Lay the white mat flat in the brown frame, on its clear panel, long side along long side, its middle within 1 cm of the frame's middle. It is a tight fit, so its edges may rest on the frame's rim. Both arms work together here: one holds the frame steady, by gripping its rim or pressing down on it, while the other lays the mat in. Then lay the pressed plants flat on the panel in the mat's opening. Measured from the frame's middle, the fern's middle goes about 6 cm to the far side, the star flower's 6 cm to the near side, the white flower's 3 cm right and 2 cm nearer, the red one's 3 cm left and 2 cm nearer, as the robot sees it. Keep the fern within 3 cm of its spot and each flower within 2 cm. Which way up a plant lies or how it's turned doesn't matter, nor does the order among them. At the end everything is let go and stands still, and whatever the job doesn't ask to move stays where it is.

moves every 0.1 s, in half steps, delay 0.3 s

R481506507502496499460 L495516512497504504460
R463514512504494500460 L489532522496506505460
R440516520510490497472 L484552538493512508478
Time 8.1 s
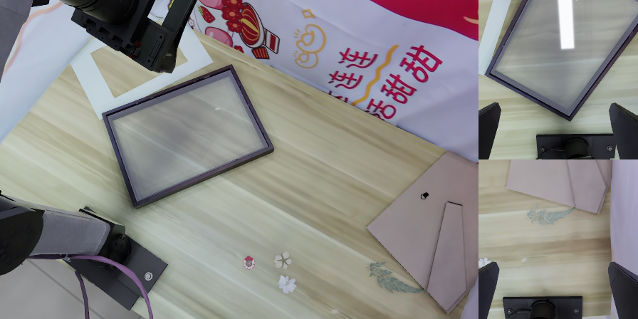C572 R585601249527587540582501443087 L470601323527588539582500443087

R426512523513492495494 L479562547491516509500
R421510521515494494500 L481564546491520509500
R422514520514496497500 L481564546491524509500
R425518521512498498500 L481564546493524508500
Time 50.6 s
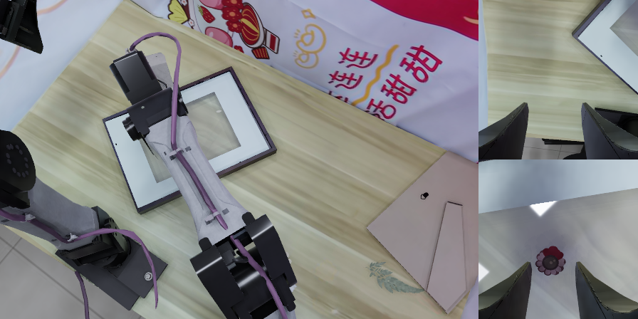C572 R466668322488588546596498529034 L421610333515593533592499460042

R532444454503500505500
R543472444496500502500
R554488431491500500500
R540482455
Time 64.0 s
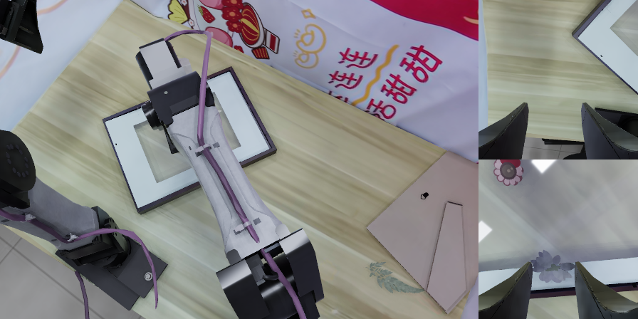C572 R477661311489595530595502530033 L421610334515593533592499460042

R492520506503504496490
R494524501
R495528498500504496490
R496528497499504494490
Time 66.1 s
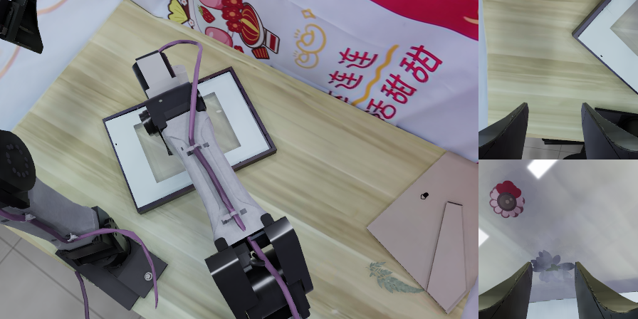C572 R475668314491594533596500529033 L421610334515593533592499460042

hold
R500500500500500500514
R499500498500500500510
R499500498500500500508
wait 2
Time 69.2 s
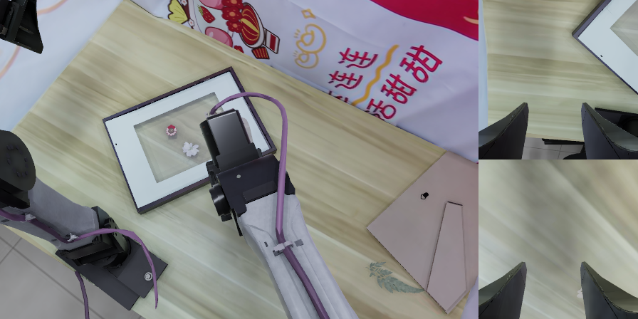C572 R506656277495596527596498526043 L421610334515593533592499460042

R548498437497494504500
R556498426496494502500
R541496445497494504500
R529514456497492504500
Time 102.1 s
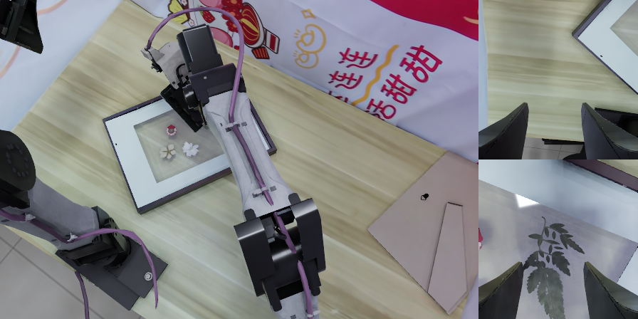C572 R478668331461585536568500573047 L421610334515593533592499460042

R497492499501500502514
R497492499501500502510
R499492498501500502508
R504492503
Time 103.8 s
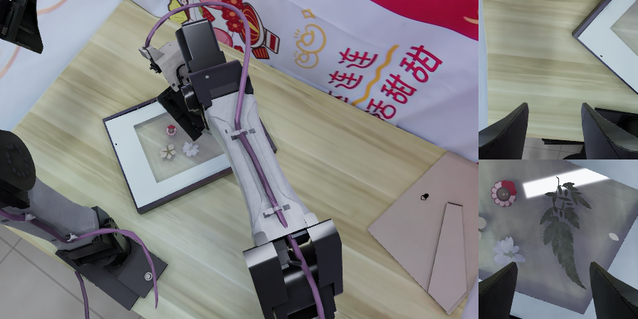C572 R482656322462586535570502572057 L421610334515593533592499460042

R552468480505514497500
R558468472505516497500
R569470460504518495500
R555470480507516496500
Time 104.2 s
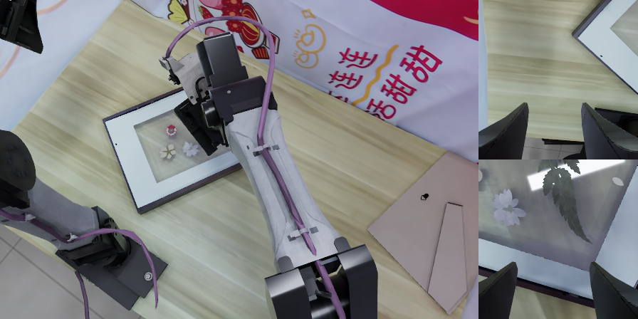C572 R490655313465588533574504567057 L421610334515593533592499460042

R557470480506516495500
R560476471503516494500
R571476459501518493500
R556476478504514495500
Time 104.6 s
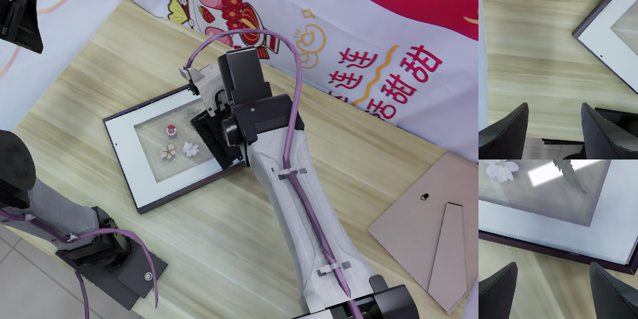C572 R498652306468588534579505561057 L421610334515593533592499460042

R557476475504514495500
R562480463502516495500
R571480454501518493500
R556478473503514492500
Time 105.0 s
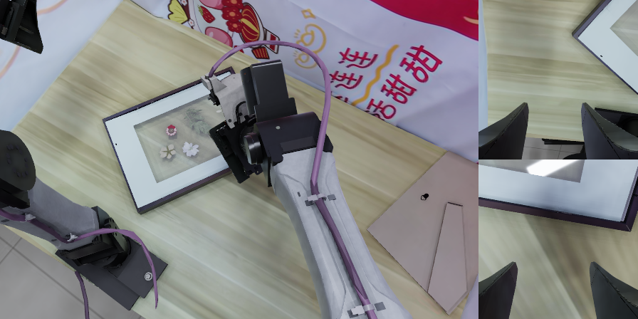C572 R506650298471589535583505556057 L421610334515593533592499460042

R555480471503514492500
R562484463501514493500
R575484450498518492500
R558482472501514493500
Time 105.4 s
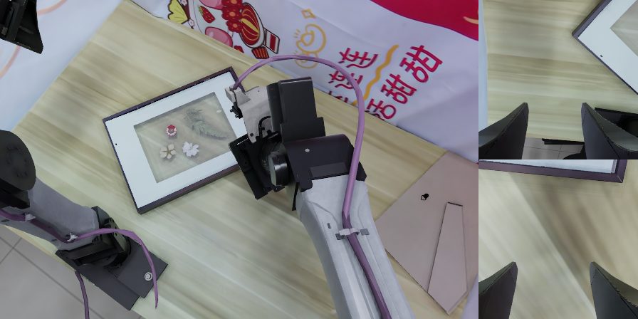C572 R514648291475590536586504550057 L421610334515593533592499460042

R555482471501512493500
R559486462499512494500
R573484449498516492500
R554484470503510492500
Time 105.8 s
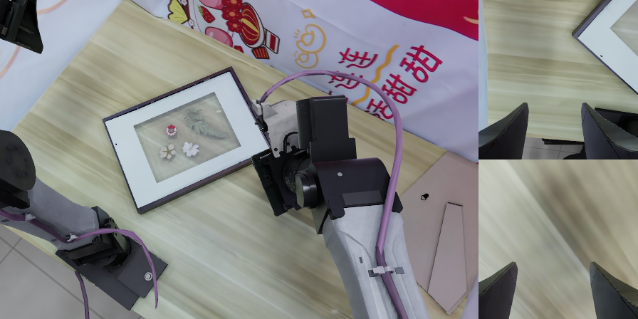C572 R523646283479591535590504543057 L421610334515593533592499460042

R554484470503508492500
R561488462498508492500
R574486451497512490500
R554486470500506491500
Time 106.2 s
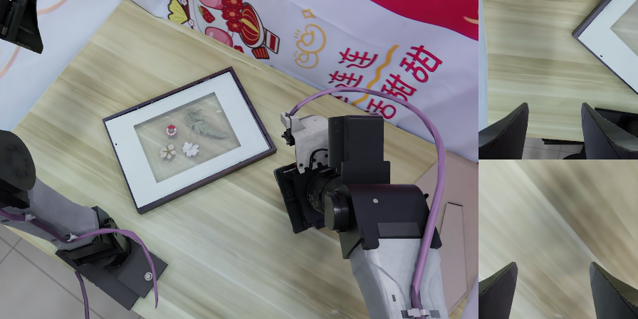C572 R531644276483592535594504535057 L421610334515593533592499460042

R549488472500504491500
R549492472500504491500
R551492469498504492500
R543488475501502493500
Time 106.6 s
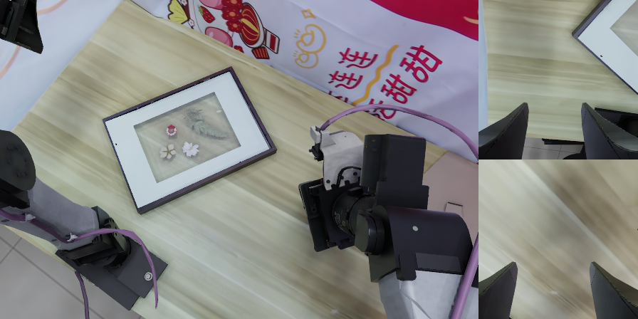C572 R539642268486593534596504528057 L421610334515593533592499460042

R537490481501500493500
R529494487501500493500
R526496489499498494500
R524496490499498494500
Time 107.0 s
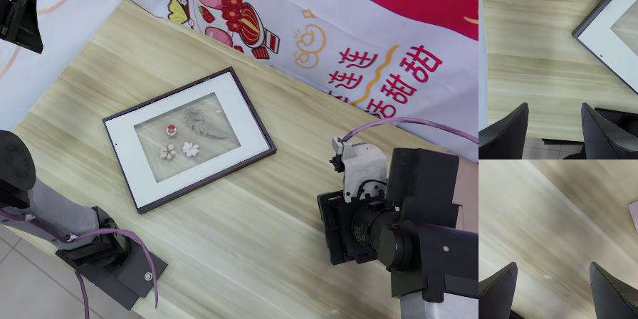C572 R545641263489594533597503523057 L421610334515593533592499460042

R524496490499500494500
R525494492501500493500
R526496489499500494500
R525496492
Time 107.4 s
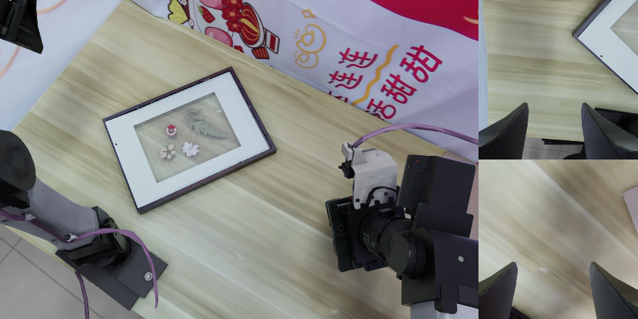C572 R547640261490594533598503522057 L421610334515593533592499460042

R519498497500498496500
R515498499502496495500
R512498501502496495500
R512496501502496495500
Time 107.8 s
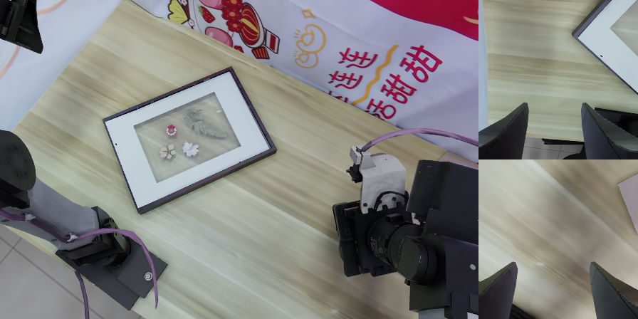C572 R549640259491594532598503520057 L421610334515593533592499460042

R511496503502496495500
R511496503
R508496503
R506496503
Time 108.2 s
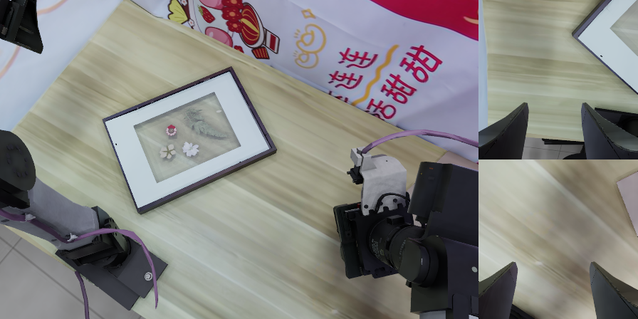C572 R550640259491594533598502521057 L421610334515593533592499460042

R505496504
R505496504
R502496504
R502496504
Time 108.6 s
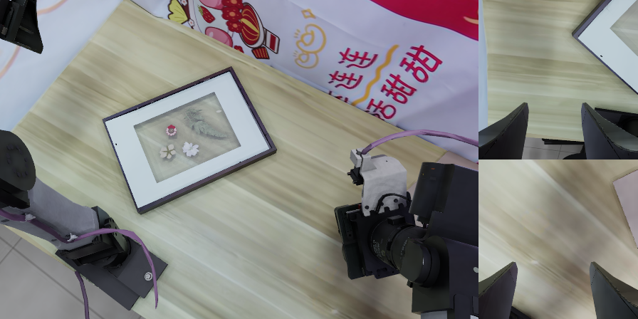C572 R550640259492594532598501522057 L421610334515593533592499460042

R500496504
R500496504
R500496504
R500496504
R500496504
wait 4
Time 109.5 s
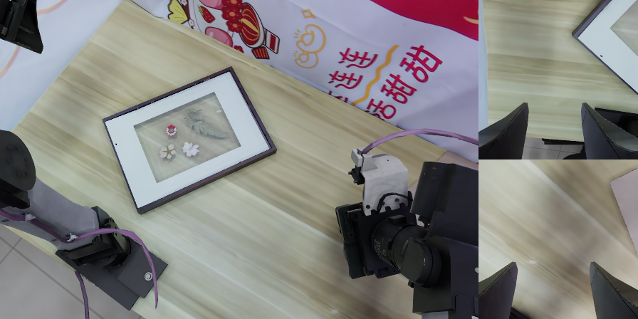C572 R551639259493594533598500522057 L421610334515593533592499460042

L512508498499492498515
L523516497497486499515
L546532492496472500508
L562538488496460500500
L570542482495450498500
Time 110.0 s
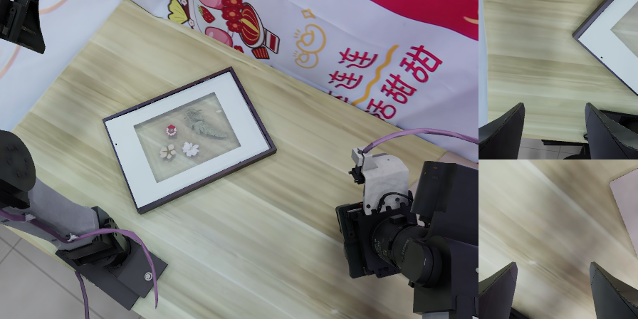C572 R551639259493594533598500522057 L422611334515593533592498462056

L568544478493442499500
L544532481493452499500
L542534485494450501500
L546538489495448503500
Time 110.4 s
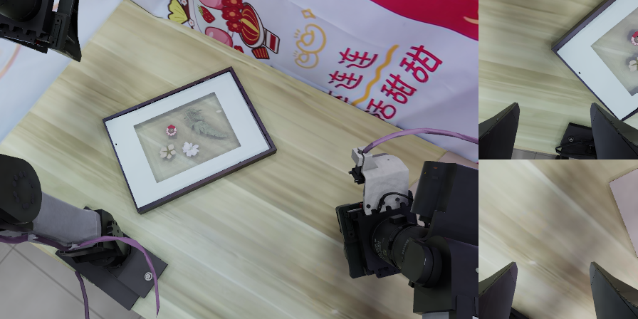C572 R551639259493594533598500522057 L434619334510594534597498477056

L540530486495458503500
L541532488496454502500
L545536490499448503500
L537530490499458503500
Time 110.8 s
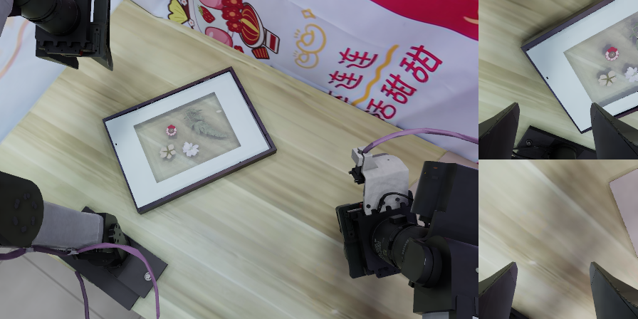C572 R551639259493594533598500522057 L443625332504595530600496497056

L540532490497454504500
L545536495498450505500
L537532494497458504500
L538542496497454504500
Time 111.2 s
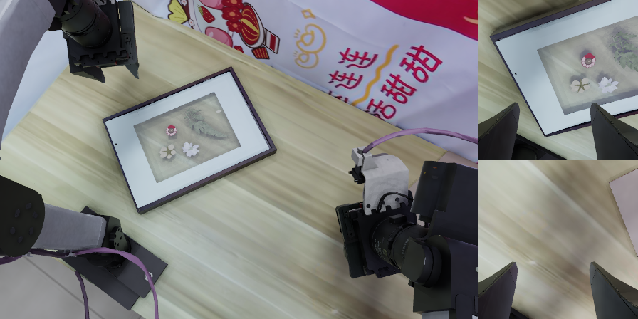C572 R551639259493594533598500522057 L451630331498596529599497516056

L544550498496450505500
L537546497496458505500
L539548498496454505500
L544550498497450506500
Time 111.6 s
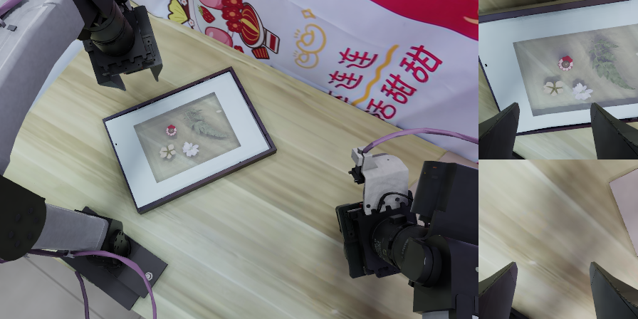C572 R551639259493594533598500522057 L460635330493596527594497534056

L538544499497460506500
L539550498496456505500
L540552499497452506500
L533546499498460505500
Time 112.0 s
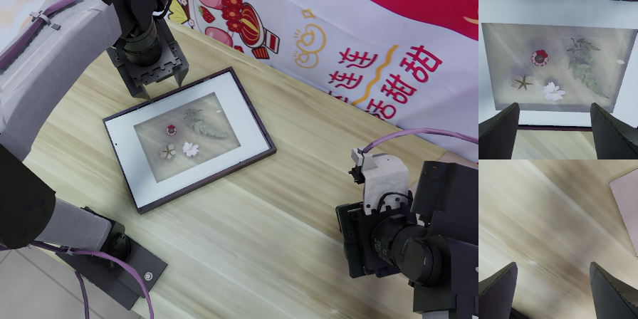C572 R551639259493594533598500522057 L469641329488597522586499551056

L520552499498468505500
L508550503501476506500
L505556497499482507500
L503552494497488508500
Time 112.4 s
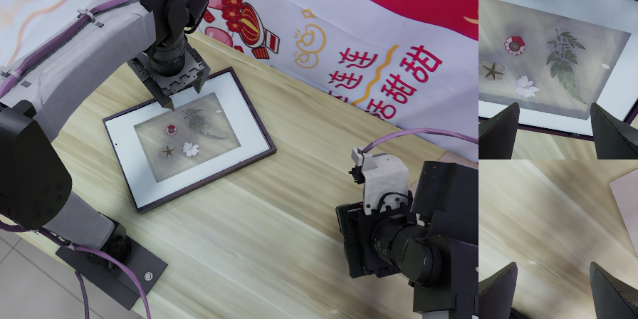C572 R551639259493594533598500522057 L475647329485597518575499566056

L499544494497490508500
L496536497497494508500
L494534497498496510500
L491534496498498510500
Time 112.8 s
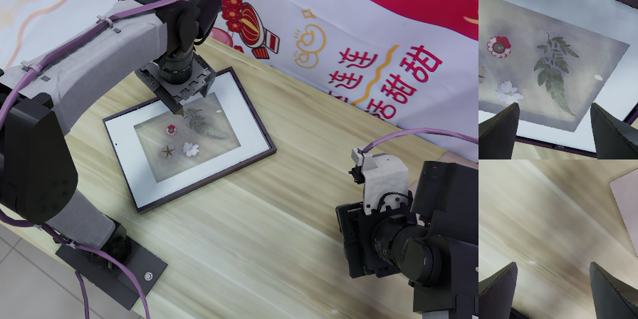C572 R551639259493594533598500522057 L478654329484597517570499571056

L490534494500498509500
L490532494497500508500
L490530494497500508500
L491524496497500508500
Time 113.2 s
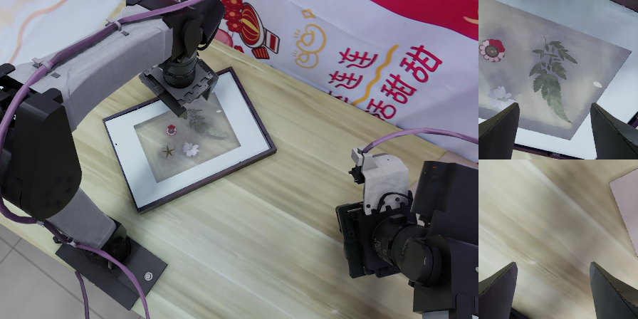C572 R551639259493594533598500522057 L478657330484597517569499572056

L490520494497500508500
L490516494497500508500
L490514494499500507500
L490514494499500507500
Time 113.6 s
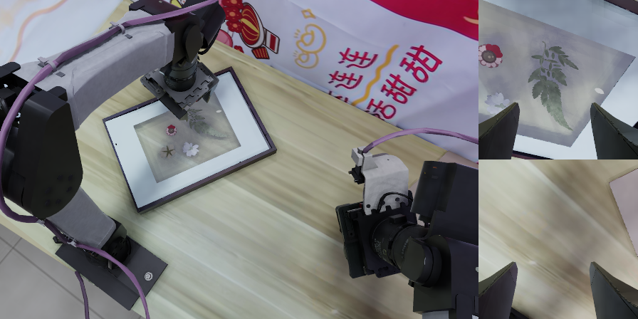C572 R551639259493594533598500522057 L478659330484597517569499572056

L490514494499500507500
L492510497499500507500
L496506500
L496504500
hold
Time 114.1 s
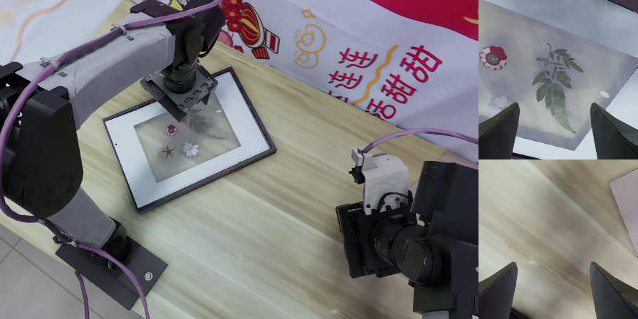C572 R551639259493594533598500522057 L477660329482597516569501572056

hold
hold
hold
L503512496500498500500
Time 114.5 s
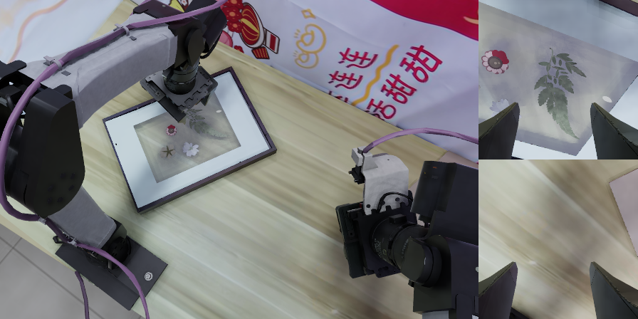C572 R551639259493594533598500522057 L477660329480597516569502572056

L504524495500496500500
L504522495
L503522496
L502520499
L502520499
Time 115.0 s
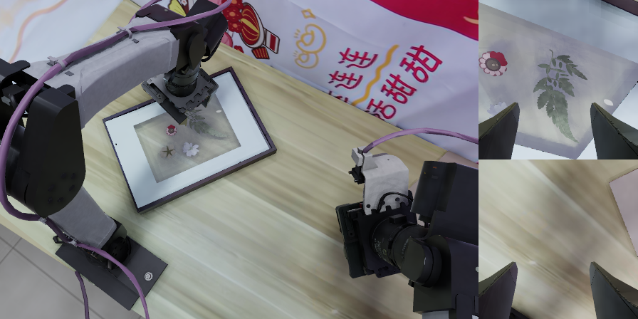C572 R551639259493594533598500522057 L477663328480597516568502573056

L502520499
L502518499
L502518499
L500518500
